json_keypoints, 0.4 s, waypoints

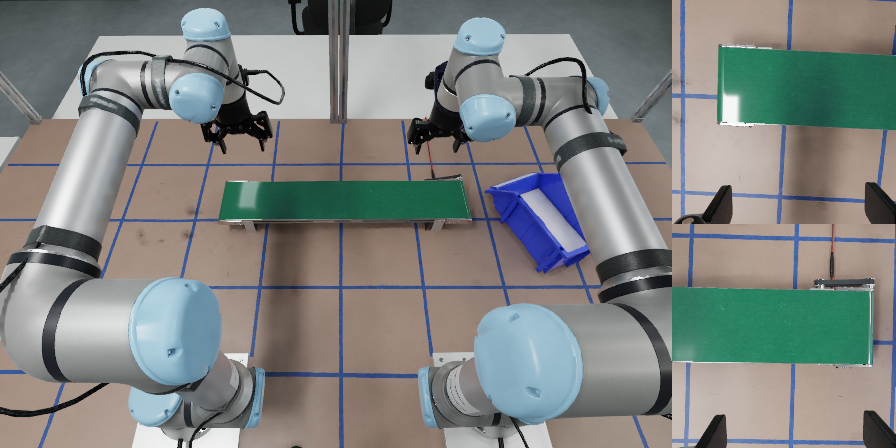R 508 -228 297, 12 -1 -99, 3 -100 1, 87. L 512 228 298, 1 -1 -100, 7 -100 1, 87. Camera -106 10 956, 53 0 -85, 0 -100 0
{"right": {"points": [494.1, -227.2, 416.6, 506.4, -174.6, 296.8, 510.0, -281.5, 298.0]}, "left": {"points": [510.8, 229.2, 418.2, 515.1, 174.3, 298.8, 508.0, 281.4, 297.6]}}

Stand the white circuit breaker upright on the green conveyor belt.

{"left": {"points": [485.2, 298.2, 396.7, 488.2, 243.3, 277.3, 483.2, 350.5, 276.1]}}
